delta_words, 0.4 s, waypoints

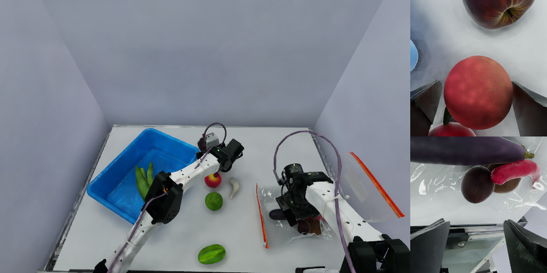R 341 763 277, 26 96 8, 91 -27 32, 66. L 16 824 563, -32 64 70, 90 -1 43, 87. Camera 864, -1 75 66, 100 1 0

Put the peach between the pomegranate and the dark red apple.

R down 1 away 1 tipaway 0 close 1 L right 6 up 33 near 3 tipaway 3 tipright 2 open 1
